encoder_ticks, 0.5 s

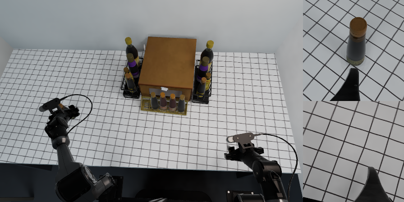R joints 7 48 -36 10 50 -12, 205 -251 178, 50 15 -85, 26 -96 -1, 50. L joints 37 81 -54 -10 27 13, 300 535 198, 56 39 -73, 57 -82 0, 69. Camera -6 2 1029, 42 13 -90, 11 -99 -10
2127,2591,1644,2157,2622,1908,50,2470,2966,1430,1930,2356,2191,69

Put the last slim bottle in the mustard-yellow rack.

2127,2591,1644,2157,2622,1908,50,2479,3009,1413,1984,2309,2116,70
